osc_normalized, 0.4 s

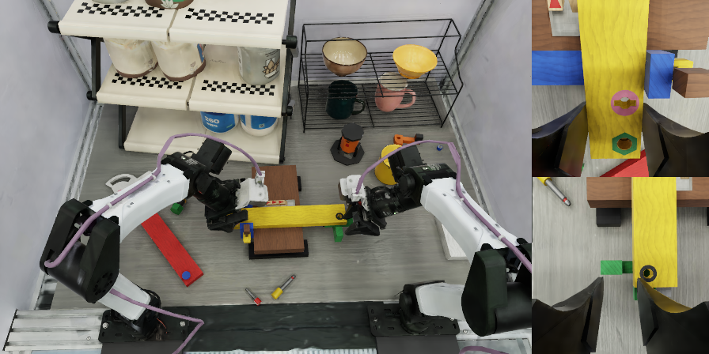R 197 -168 117, 1 78 -63, 100 0 2, 34. L 233 108 85, 0 -51 -86, -100 -2 2, 50. Camera -193 21 953, 53 0 -85, -2 -100 -1

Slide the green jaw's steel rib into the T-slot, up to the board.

[-0.006, 0.000, -0.001, 0.001, 0.006, -0.002, 0.35, 0.000, 0.000, 0.000, 0.000, 0.000, 0.000, 0.83]
